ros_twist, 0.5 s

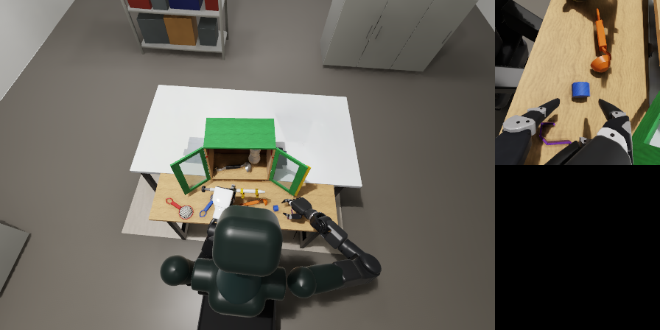R 363 -189 68, 10 62 -78, 93 22 29, 47, tips 22 62 204, 18 128 202, 3 69 135, -20 76 137, -43 84 138. L 395 60 171, 74 -39 -55, 61 5 79, 15, tips 7 93 183, 9 131 179, 20 97 133, 42 104 129, 65 111 125. Camera -82 -16 1277, 49 2 -87, 9 -100 2

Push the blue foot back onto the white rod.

right_twist: {linear: {x: 0.015, y: 0.011, z: -0.036}, angular: {x: -0.13, y: 0.02, z: -0.03}}
right_gripper: {position: 0.046}
right_thumb: {thumb_x: 0.000, thumb_y: 0.000, thumb_z: 0.000}
right_index: {index_x: 0.000, index_y: 0.000, index_z: 0.000}
right_middle: {middle_x: 0.000, middle_y: 0.000, middle_z: 0.000}
right_ring: {ring_x: 0.000, ring_y: 0.000, ring_z: 0.000}
right_little: {little_x: 0.000, little_y: 0.000, little_z: 0.000}
left_twist: {linear: {x: 0.000, y: 0.000, z: 0.000}, angular: {x: 0.00, y: 0.00, z: 0.00}}
left_gripper: {position: 0.000}
left_thumb: {thumb_x: 0.000, thumb_y: 0.000, thumb_z: 0.000}
left_index: {index_x: 0.000, index_y: 0.000, index_z: 0.000}
left_middle: {middle_x: 0.000, middle_y: 0.000, middle_z: 0.000}
left_ring: {ring_x: 0.000, ring_y: 0.000, ring_z: 0.000}
left_little: {little_x: 0.000, little_y: 0.000, little_z: 0.000}
